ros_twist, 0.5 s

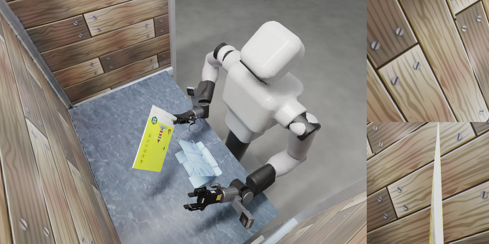R 335 -119 287, 83 26 49, 47 -80 -36, 7. L 451 203 294, 85 -21 48, -53 -40 75, 44. Camera 570 357 1075, -29 -48 -83, -86 51 0

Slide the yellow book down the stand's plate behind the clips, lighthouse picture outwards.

right_twist: {linear: {x: 0.052, y: 0.055, z: 0.070}, angular: {x: 0.62, y: -0.01, z: 0.33}}
right_gripper: {position: 0.000}
left_twist: {linear: {x: -0.036, y: -0.026, z: 0.063}, angular: {x: -0.45, y: -0.19, z: -0.08}}
left_gripper: {position: 0.044}
